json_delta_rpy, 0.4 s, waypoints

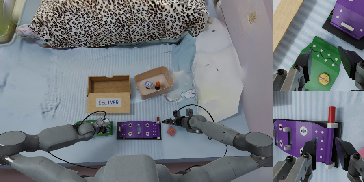R 383 -219 112, 21 52 -83, 1 -84 -54, 31. L 373 179 123, 31 -26 -92, -82 -55 -12, 41. Camera 55 -22 1418, 40 -1 -91, -3 -100 -1

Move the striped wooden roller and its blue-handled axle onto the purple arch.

{"right": {"position": {"x": 1.1, "y": -0.8, "z": 0.0}, "rotation": {"roll": -0.1, "pitch": -0.1, "yaw": -0.2}, "grip": 0.30}, "left": {"position": {"x": -0.6, "y": 102.0, "z": -8.6}, "rotation": {"roll": 4.2, "pitch": -2.5, "yaw": -27.1}, "grip": 0.42}}
